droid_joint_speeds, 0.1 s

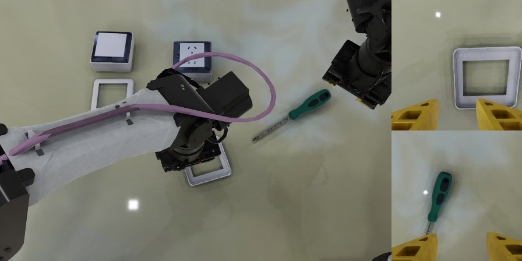R joints 8 93 76 -62 7 46, 334 -283 137, 22 -9 -97, -62 -78 -6, 42. L joints -55 111 85 -59 -10 -69, 243 15 72, 19 3 -98, 25 -97 2, 33. Camera -22 4 730, 43 -1 -90, -3 -100 0

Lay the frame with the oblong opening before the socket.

[-0.01, -0.06, -0.01, -0.02, 0.00, -0.09, 0.54, 0.00, 0.06, -0.02, 0.05, 0.00, 0.03, 0.66]
